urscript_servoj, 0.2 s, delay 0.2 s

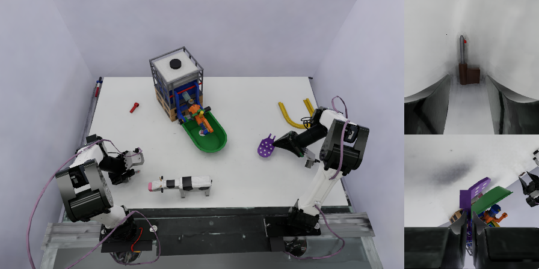R joints -20 119 78 -75 -36 104, 322 -290 74, -11 67 -74, -71 47 53, 5. L joints 21 87 43 -49 29 95, 221 342 22, 15 -47 -87, -95 -30 0, 49. Camera -169 60 981, 52 -3 -86, -3 -100 2
servoj([-0.3487, 2.0709, 1.3601, -1.3082, -0.6236, 1.8158]) # right
rq_move(243) # right
servoj([0.3673, 1.5181, 0.7554, -0.8526, 0.5051, 1.6593]) # left
rq_move(119) # left

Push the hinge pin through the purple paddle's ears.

rq_move(255) # right
servoj([0.3699, 1.5223, 0.7426, -0.8455, 0.5161, 1.6628]) # left
rq_move(129) # left
